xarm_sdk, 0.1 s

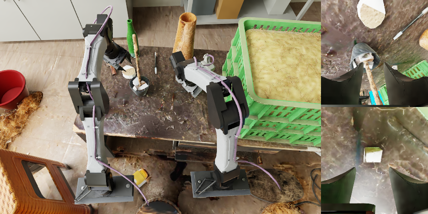R 418 -171 52, 34 -54 -77, -84 -55 1, 65. L 502 146 142, 29 -20 -94, 68 -65 35, 39. Camera -106 19 850, 48 -2 -88, -5 -100 0
right.set_servo_cartesian([418.3, -171.5, 51.6, 178.9, -39.7, -56.1])
right.set_gripper_position(635)
left.set_servo_cartesian([501.6, 146.0, 141.7, 159.7, -3.2, 47.4])
left.set_gripper_position(385)

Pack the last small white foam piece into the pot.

right.set_servo_cartesian([424.4, -187.7, 25.5, 177.1, -39.1, -56.0])
right.set_gripper_position(636)
left.set_gripper_position(377)
